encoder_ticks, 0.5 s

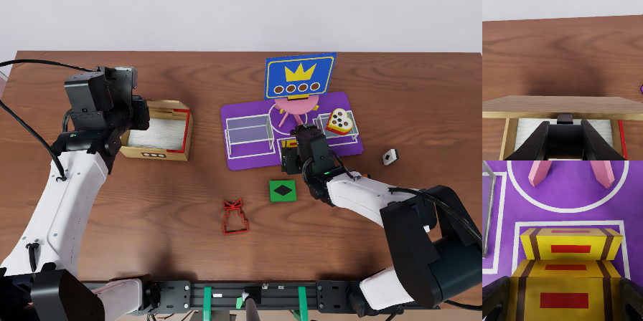R joints 22 101 41 10 8 13, 377 -130 39, 63 8 -77, 11 -99 -2, 71. L joints 5 85 62 -17 8 6, 428 274 215, 76 -5 -64, -7 -100 0, 20. Camera 67 36 793, 35 -1 -94, 0 -100 1
2300,3203,2511,2158,2144,2192,71,2106,3011,2751,1850,2136,2118,20

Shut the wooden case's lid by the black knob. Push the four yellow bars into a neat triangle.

2300,3203,2511,2158,2144,2192,30,2135,2915,2576,1861,2151,2154,0
